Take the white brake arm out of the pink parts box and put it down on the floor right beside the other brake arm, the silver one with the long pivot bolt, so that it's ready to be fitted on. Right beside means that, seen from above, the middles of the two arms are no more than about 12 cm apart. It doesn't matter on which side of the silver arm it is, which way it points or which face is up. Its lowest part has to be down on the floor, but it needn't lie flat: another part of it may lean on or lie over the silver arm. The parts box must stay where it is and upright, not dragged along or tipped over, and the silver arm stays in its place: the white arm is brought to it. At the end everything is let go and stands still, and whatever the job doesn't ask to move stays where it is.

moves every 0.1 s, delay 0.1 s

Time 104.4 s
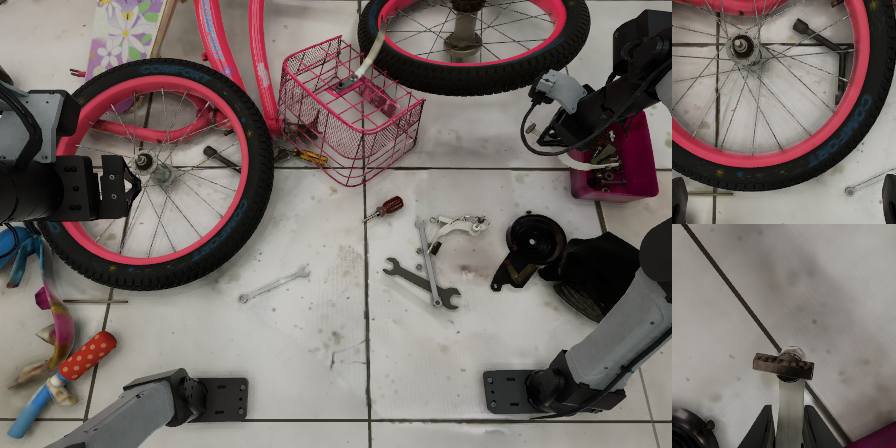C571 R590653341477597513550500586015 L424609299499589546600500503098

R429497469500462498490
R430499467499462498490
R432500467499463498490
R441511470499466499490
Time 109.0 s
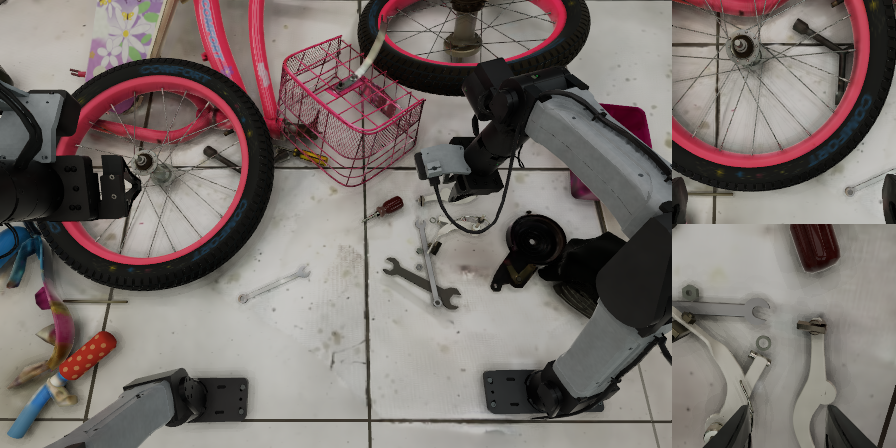C571 R553659319479597490484506598036 L424609299499589545600500503098

R504474495505500502500
R503482497504500502500
R503484499504501502500
R503484499504501502500
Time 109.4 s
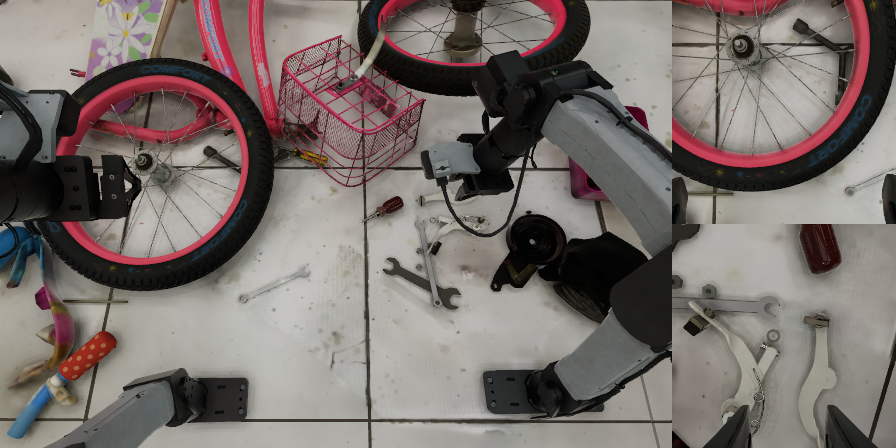C571 R553654317478597492483505598036 L424609299499589545600500503098

R503483499504501502500
R503483499504501502500
R502485499503500502500
R501491499
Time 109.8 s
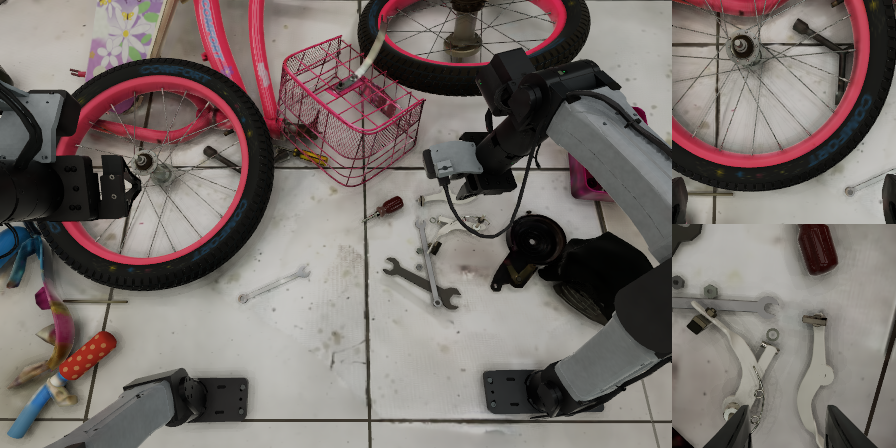C571 R553652317478597494483502599036 L424609299499589545600500503098

R500496501
R500498502
R500498502
R499498502
